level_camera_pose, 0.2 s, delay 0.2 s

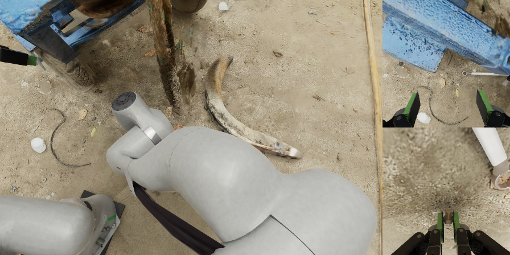R -122 808 162, 14 97 -21, 85 -1 52, 17. L -438 447 345, 15 88 46, 95 -1 -31, 88. Camera 838, 0 95 32, 100 0 0
R470702290514597479585499552017 L391612336515588546595499469088

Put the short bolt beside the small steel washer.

R482691275509597476594499533000
